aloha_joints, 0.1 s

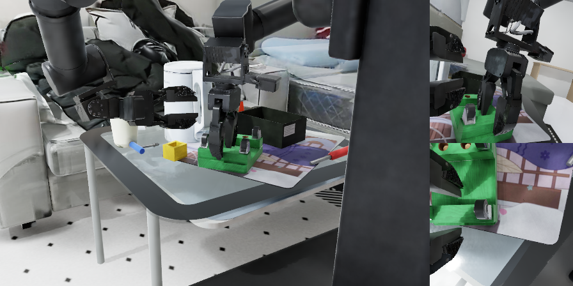R joints -60 -8 102 -84 50 -38 66, 245 62 37, 0 -1 -100, -59 81 -1, 55. L joints -55 41 -100 -53 -69 -56 65, 319 107 143, -7 -99 -9, -26 10 -96, 28. Camera -527 573 387, 80 -50 -33, -53 -85 0
[-0.964, 0.708, -1.746, -0.926, -1.212, -0.984, 1.142, 0.34, -1.048, -0.148, 1.782, -1.470, 0.881, -0.659, 1.155, 0.67]

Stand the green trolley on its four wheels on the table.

[-0.964, 0.708, -1.746, -0.926, -1.212, -0.984, 1.142, 0.36, -1.047, -0.143, 1.785, -1.466, 0.885, -0.663, 1.152, 0.19]
